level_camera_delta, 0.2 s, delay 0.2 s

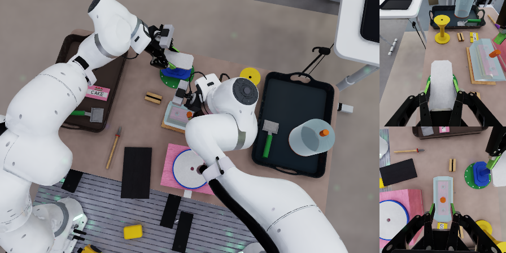R 14 895 253, -33 94 10, 29 0 96, 49. L -61 928 476, 63 76 -14, -20 -2 -98, 63. Camera 1048, 0 98 22, 100 0 0

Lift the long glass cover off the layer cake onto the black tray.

R495513502500500500501 L501507501500500500460
